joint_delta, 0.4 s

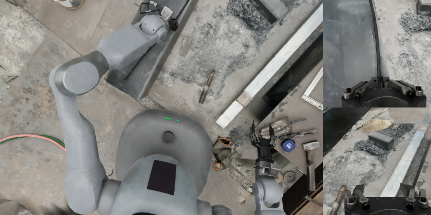R joints -148 40 77 135 63 -12 8, 309 -387 153, 77 7 -64, 8 -100 0, 73. L joints -36 -70 110 -65 -131 24 -9, 679 126 54, 41 -16 -90, -37 -93 0, 7. Camera 410 41 1101, -16 4 -99, 25 -96 -8

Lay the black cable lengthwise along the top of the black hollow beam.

R500500500500500500500501 L501500493496463495457493
